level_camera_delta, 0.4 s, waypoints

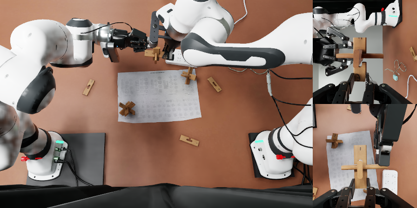R 45 782 488, -20 98 7, 6 -6 100, 27. L -2 790 539, 99 0 -16, 0 100 1, 27. Camera 1102, 1 94 33, 100 -1 0

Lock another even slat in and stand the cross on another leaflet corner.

R502492501494497497473 L499499502500500500473
